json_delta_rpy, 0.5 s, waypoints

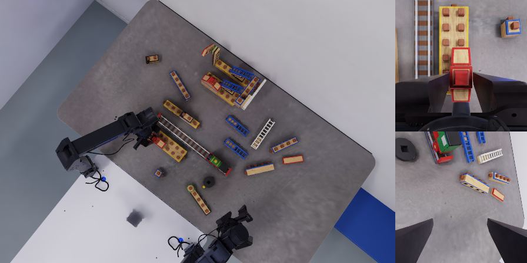R 271 -329 182, 65 7 -76, 74 -31 60, 76. L 295 139 112, 0 -35 -94, -100 1 0, 31. Camera 296 -116 1526, 10 9 -99, 61 -79 -1

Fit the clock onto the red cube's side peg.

{"right": {"position": {"x": 5.0, "y": 52.5, "z": -39.5}, "rotation": {"roll": -3.4, "pitch": 14.3, "yaw": 11.1}, "grip": 0.76}, "left": {"position": {"x": -0.6, "y": 3.2, "z": 11.3}, "rotation": {"roll": 0.1, "pitch": 0.1, "yaw": 0.0}, "grip": 0.51}}
